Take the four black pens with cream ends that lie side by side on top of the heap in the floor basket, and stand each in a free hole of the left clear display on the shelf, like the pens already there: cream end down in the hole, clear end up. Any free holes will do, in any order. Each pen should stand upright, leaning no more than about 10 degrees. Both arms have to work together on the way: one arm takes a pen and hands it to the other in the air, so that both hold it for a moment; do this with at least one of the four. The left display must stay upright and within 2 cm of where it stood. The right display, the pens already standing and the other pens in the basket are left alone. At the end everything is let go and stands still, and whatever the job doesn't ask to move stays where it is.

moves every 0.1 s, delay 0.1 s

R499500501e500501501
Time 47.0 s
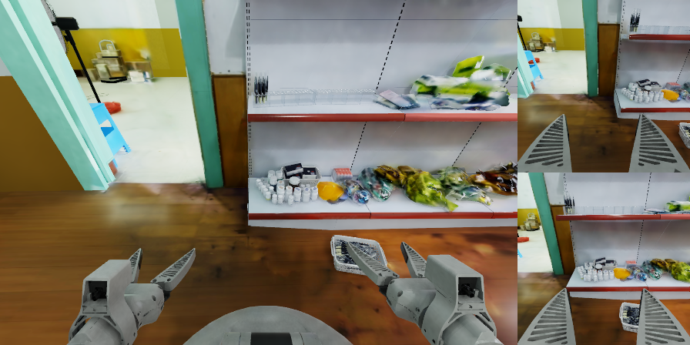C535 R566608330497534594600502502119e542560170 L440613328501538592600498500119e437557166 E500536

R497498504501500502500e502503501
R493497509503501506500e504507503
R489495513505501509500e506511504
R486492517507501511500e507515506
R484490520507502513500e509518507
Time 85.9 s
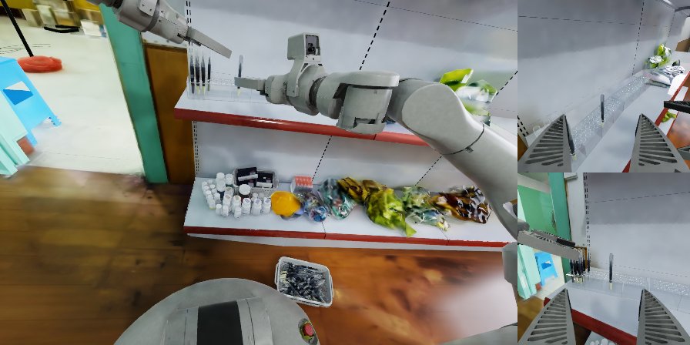C541 R504551399456524587590502545118e612561294 L473538420563541566572500431119e394525288 E486542

R508532478497503506466
R508537485496505509466e507522469
R507540487495505510482e502530469
R506544491494504511460
R506544496494504511460
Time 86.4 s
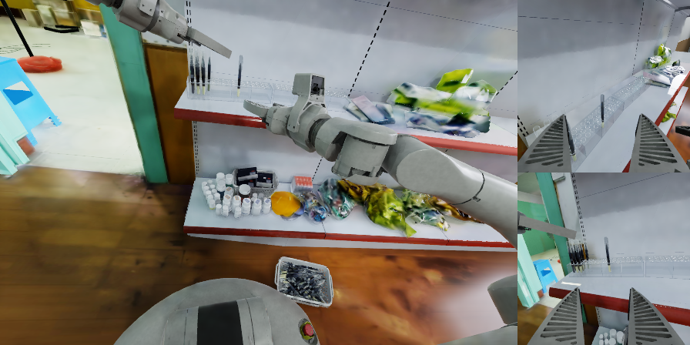C541 R508565390459522588591516538074e617567280 L473538420563541566572500431119e394525288 E486542

R507541499495504511471e493533471
R505542500494504511500e489534471
R506543502493504511500
R506541503494504511500
R506540503495504510500
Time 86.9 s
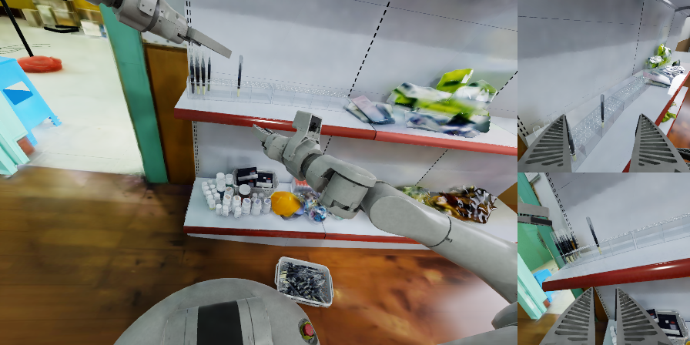C541 R510583390460522589588536530035e614580267 L473538420563541566572500431119e394525288 E486542

R506541502494504510500
R506539503494504510500
R506539503494504510500
R506539503494504509500
R507538503494503509500
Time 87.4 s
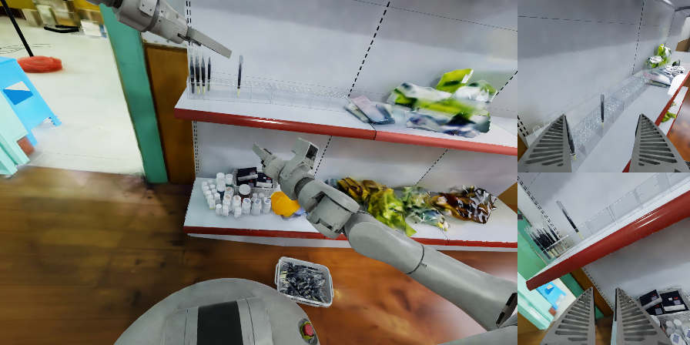C541 R513602392462523590582553521035e609588258 L473538420563541566572500431119e394525288 E486542

R507538503494503509500
R508541502493504508500
R507540501493503508500
R507538500493503508500
R508540499493504508500
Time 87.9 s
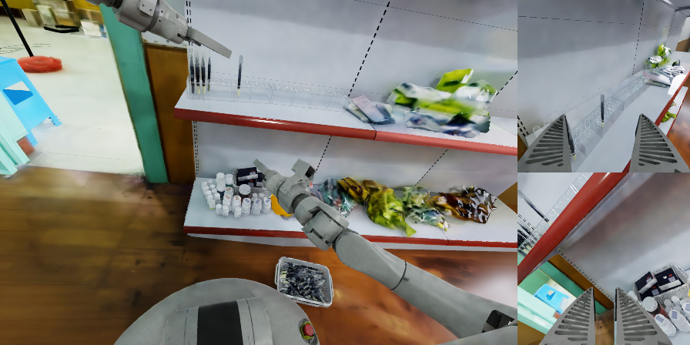C541 R516620393463527589574567511035e605593253 L473538420563541566572500431119e394525288 E486542

R508539498493503508500
R510539497492503507500
R511539497492503506500
R511537497493504506500
R513536496493504506500
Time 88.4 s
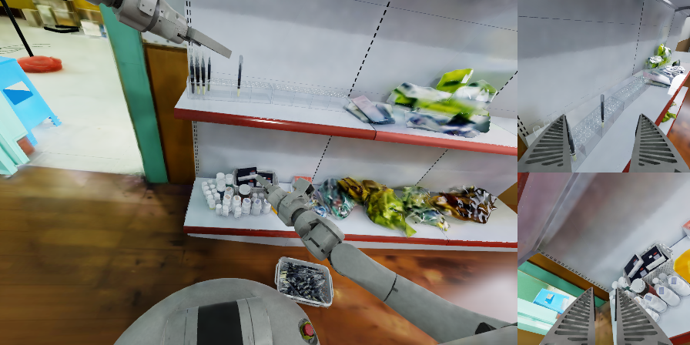C541 R519638392463533587565576498035e601596249 L473538420563541566572500431119e394525288 E486542

R513537494492504506500e499501495
R513537493492503505500
R514535492492503504500
R515535491492503504500
R515535490492503504500
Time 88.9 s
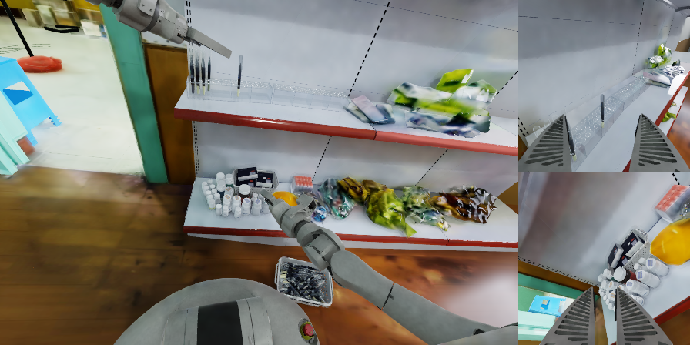C541 R525655389465541584556581484035e600597246 L473538420563541566572500431119e394525288 E486542

R517534490492504504500
R517533488492504504500
R516532488492504503500
R518531486491504502500
R519530485491504503500
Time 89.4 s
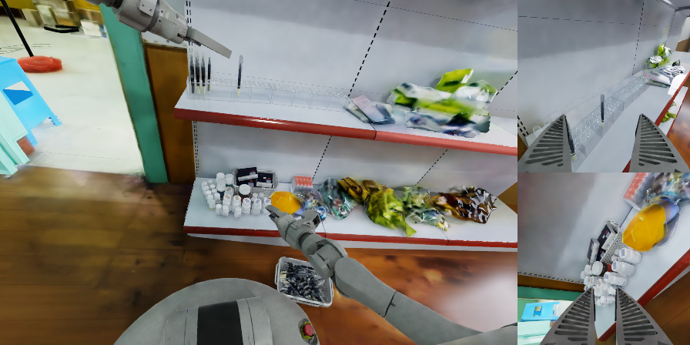C541 R533671384468550580549581469035e599597244 L473538420563541566572500431119e394525288 E486542

R519531484491504502500
R520530483491504502500
R521529483491505502500
R522529482491505501500
R521528480490505501500
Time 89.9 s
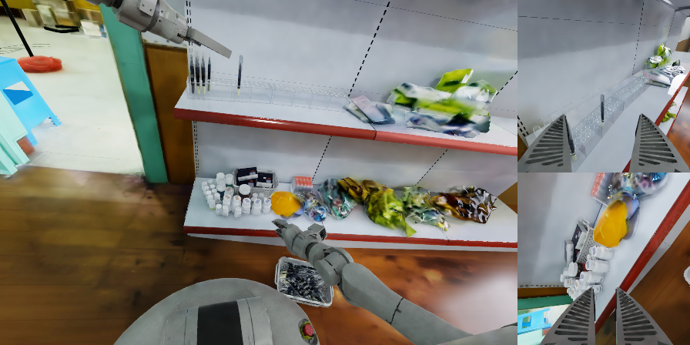C541 R542685376471561574543577453035e600597241 L473538420563541566572500431119e394525288 E486542

R522527480490505501500
R522526480491505500500
R523526480491505500500
R523526480491506500500
R522526480491506500500
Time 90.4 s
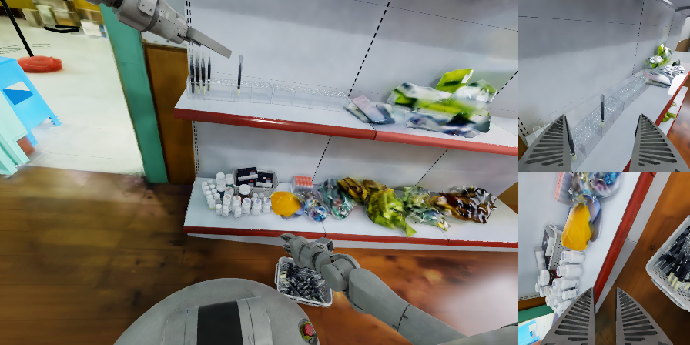C541 R552698366477571566536569438035e600596239 L473538420563541566572500431119e394525288 E486542

R522526480491507500500
R524526481491507500500
R524525481491507500500
R524525481491507499500
R522526481491508499500
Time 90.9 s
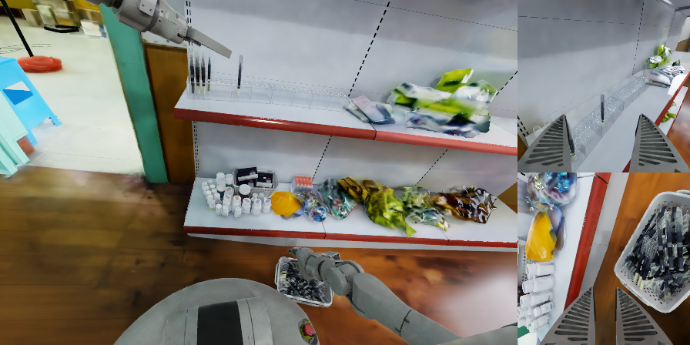C541 R562711356483581556529559424035e599597238 L473538420563541566572500431119e394525288 E486542

R522526483492508499500
R518529488492508499500
R515532490492508499500
R509531493493508500500
R505519497495505500500
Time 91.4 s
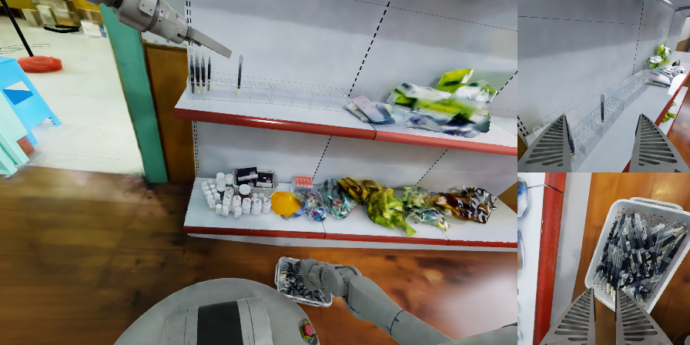C541 R571725349491589546519546413035e594600240 L473538420563541566572500431119e394525288 E486542

R501516500497503500500
R500517501
R499517501499501500500
R498514502499501500500
R497511502
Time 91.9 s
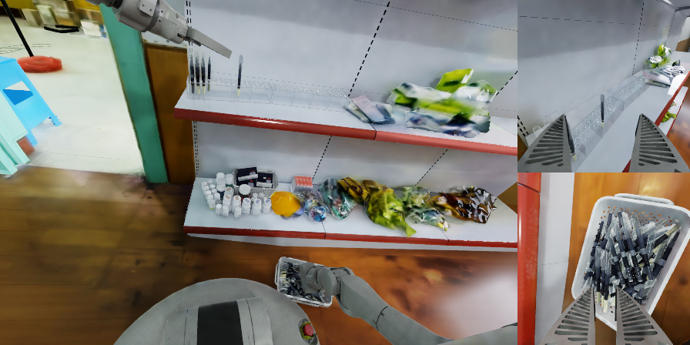C541 R573734348494591542514542411035e589603245 L473538420563541566572500431119e394525288 E486542

R497508501
R498507501499500500500
R498506501
R497506501
R497506499
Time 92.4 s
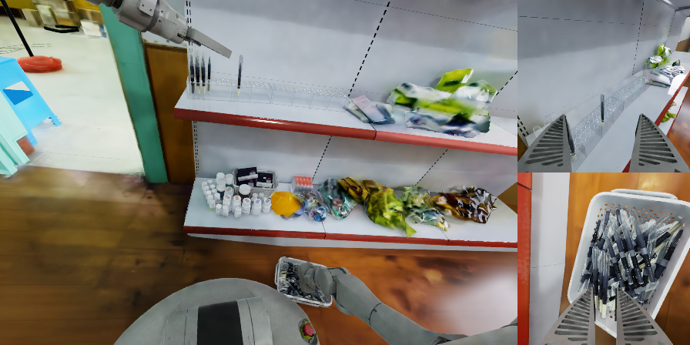C541 R573738349495591541513541410035e586605248 L473538420563541566572500431119e394525288 E486542

R498506500
R498504500
R497502500
R497501500
R498501500
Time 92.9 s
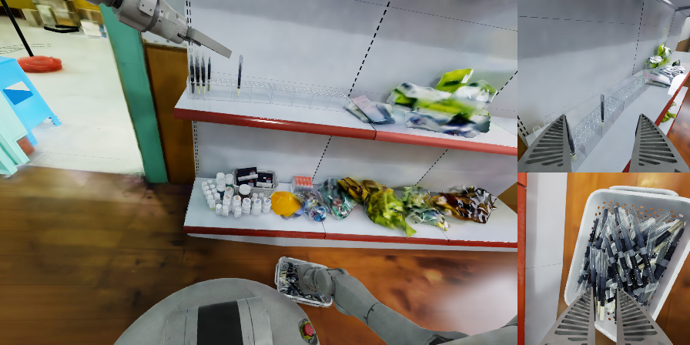C541 R573739349495591541513541410035e584605249 L473538420563541566572500431119e394525288 E486542

R498500500
R497500500
R498500499
hold
hold
hold
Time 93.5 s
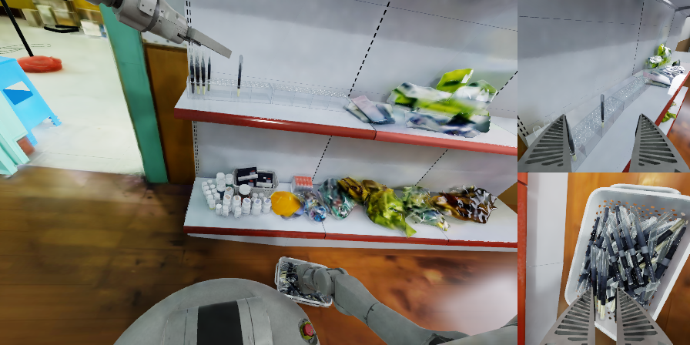C541 R572739349495591541514541410035e584605249 L473538420563541566572500431119e394525288 E486542

hold
R500504501499502500481
R499506503499503500481
R498507506500504500491
R499507507500504500500
R500507507
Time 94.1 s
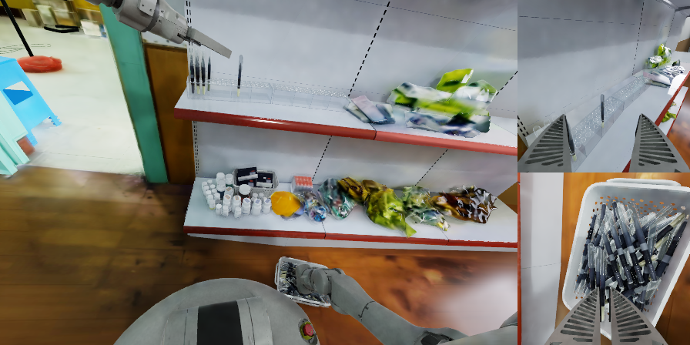C541 R571742349495591540511540409014e581606250 L473538420563541566572500431119e394525288 E486542

R500505506
R499503504
R499503504
R499504504
R499504504
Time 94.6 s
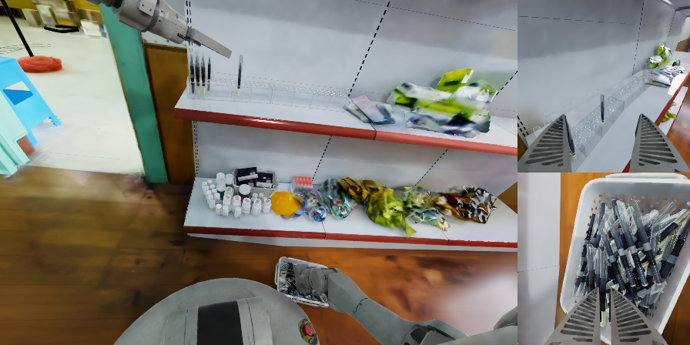C541 R571745351496591540509540409015e578607253 L473538420563541566572500431119e394525288 E486542

R499503504
R499502503
R499501502
R500501501500500500485
R500500500500500500486
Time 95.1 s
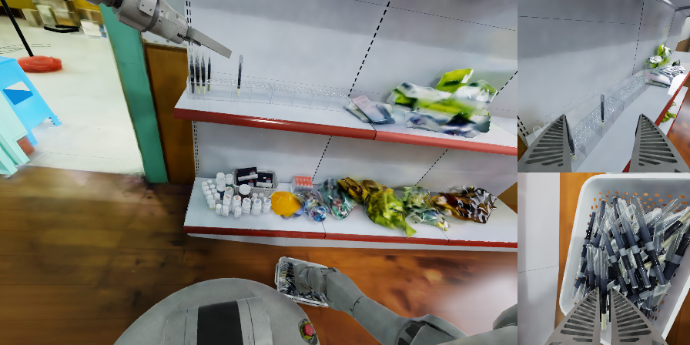C541 R571746352496591541509541409012e577607255 L473538420563541566572500431119e394525288 E486542

R500501498500500500492
R500501498500500500493
R500501498500500500493
hold
hold
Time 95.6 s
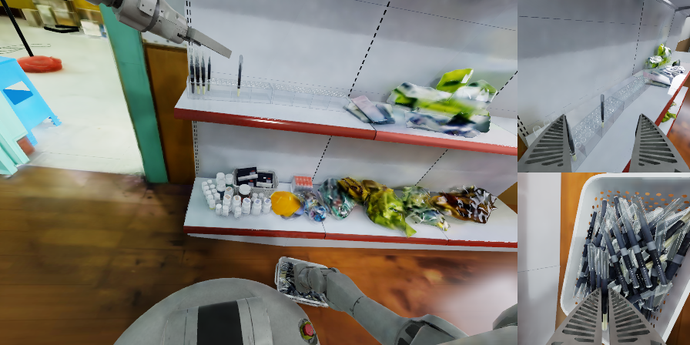C541 R571746352496591541509541409008e577607255 L473538420563541566572500431119e394525288 E486542

hold
hold
R500493499
R501486499
R501465501502498499493
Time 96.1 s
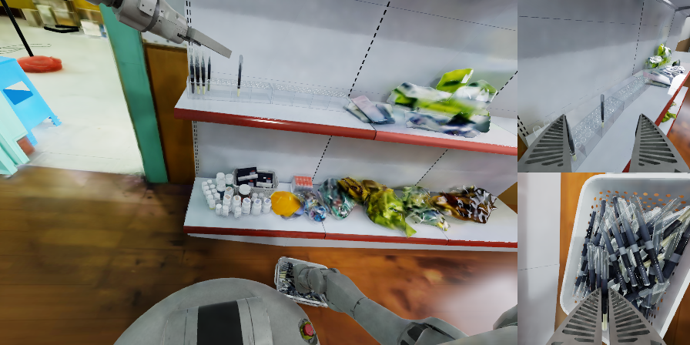C541 R570744351496591541510541409008e579606253 L473538420563541566572500431119e394525288 E486542

R502448502504496499493
R500442508508492497493
R498444514512488496493
R493446522514487496493
R492448528514487496493
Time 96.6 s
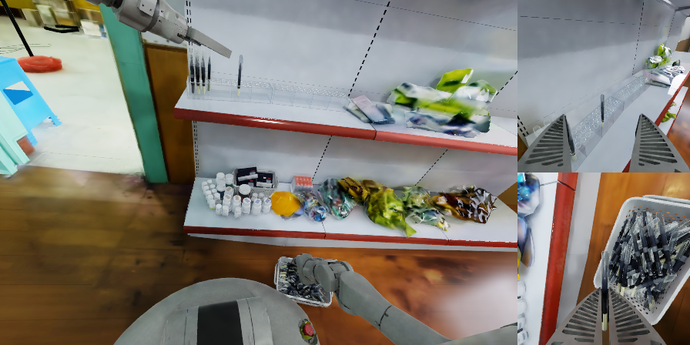C541 R567720355492586551523551418008e593601242 L473538420563541566572500431119e394525288 E486542

R489448531514487496493
R488446532515487496493
R487446531516488496493
R486447530516488496493
R485446528515489495493
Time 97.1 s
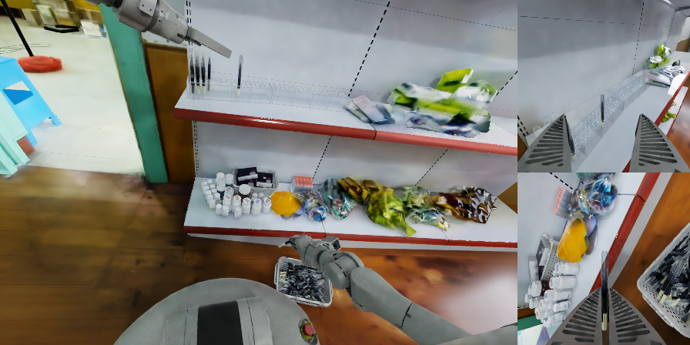C541 R560695369484571569544567440008e602595240 L473538420563541566572500431119e394525288 E486542

R485445527515490495493
R484443526516491495493
R485443525517491494493e514488507
R483442522517492494493e513489507
R481442519516492493493
